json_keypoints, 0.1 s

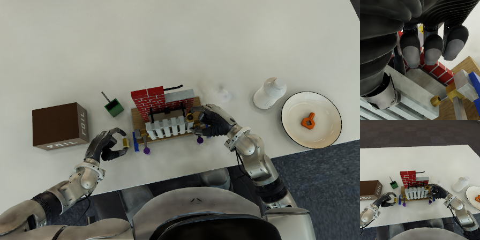R 249 -15 108, -5 88 -47, -99 -12 -11, 23, tips -5 -73 136, -7 -109 136, 3 -76 82, 19 -75 79, 34 -83 75. L 227 178 39, 11 -70 -71, 98 17 -2, 34, tips -12 73 133, -12 120 132, 1 81 78, 15 83 79, 31 83 74. Camera 83 26 718, 28 -2 -96, -8 -100 0
{"right": {"points": [255.0, -121.2, 164.1, 269.8, -12.9, 110.1, 227.3, -18.1, 105.3], "thumb": [-5.3, -72.7, 136.0], "index": [-6.7, -109.4, 136.0], "middle": [3.2, -75.5, 82.1], "ring": [19.2, -75.3, 79.0], "little": [34.1, -82.8, 74.7]}, "left": {"points": [213.4, 261.6, 123.5, 253.3, 182.4, 38.3, 200.2, 172.9, 39.2], "thumb": [-11.8, 72.9, 133.5], "index": [-12.5, 120.2, 132.1], "middle": [1.3, 81.5, 77.8], "ring": [15.0, 82.9, 79.1], "little": [31.0, 82.5, 73.9]}}

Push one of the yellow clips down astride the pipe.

{"right": {"points": [270.5, -120.7, 159.7, 277.6, -12.6, 106.3, 249.7, -15.9, 103.4], "thumb": [-5.5, -72.3, 136.1], "index": [-6.7, -109.2, 135.9]}, "left": {"points": [213.7, 259.8, 120.2, 242.2, 179.2, 34.6, 212.0, 174.1, 34.8], "thumb": [-10.3, 78.3, 131.7], "index": [-11.5, 113.9, 131.0]}}
